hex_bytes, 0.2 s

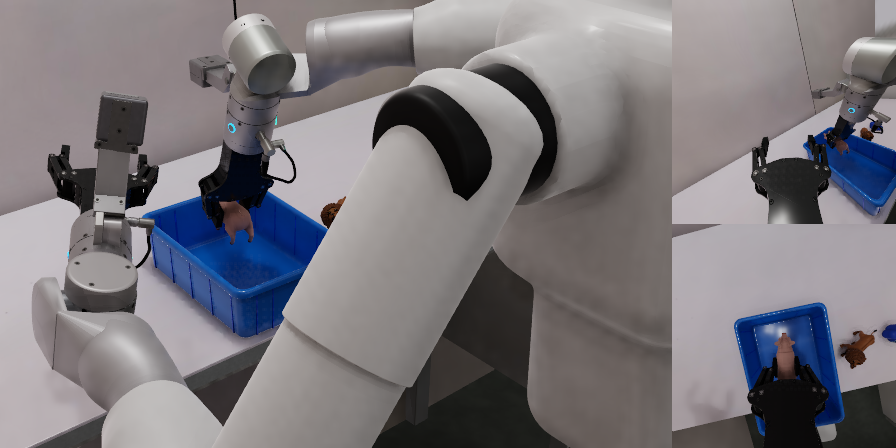R -131 627 1171, -20 92 33, 87 1 49, 28. L -245 479 1017, -17 -7 98, 96 21 18, 72. Camera 713, 0 48 88, 100 0 0

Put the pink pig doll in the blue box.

7DD7F387F800800800FFF800800800800800800000
